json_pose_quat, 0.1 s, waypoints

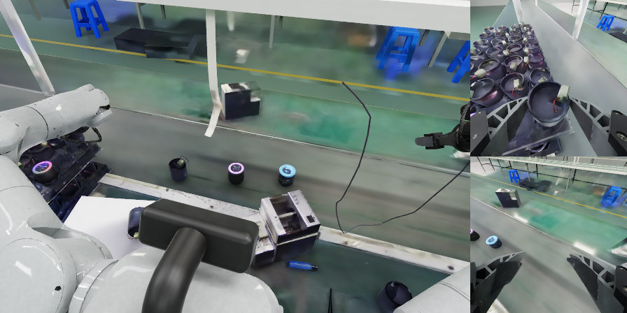R 642 -419 284, 66 39 -64, 51 -86 0, 78. L 471 682 182, 19 74 -65, 97 -25 0, 61. Camera -87 -88 774, 70 22 -68, 31 -95 0
{"right": {"position": [0.642, -0.419, 0.284], "rotation": [0.112, -0.873, -0.241, -0.408], "gripper": 0.078}, "left": {"position": [0.471, 0.682, 0.182], "rotation": [0.258, -0.718, -0.554, -0.333], "gripper": 0.061}}

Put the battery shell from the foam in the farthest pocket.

{"right": {"position": [0.641, -0.420, 0.284], "rotation": [0.112, -0.874, -0.240, -0.408], "gripper": 0.079}, "left": {"position": [0.472, 0.682, 0.155], "gripper": 0.021}}
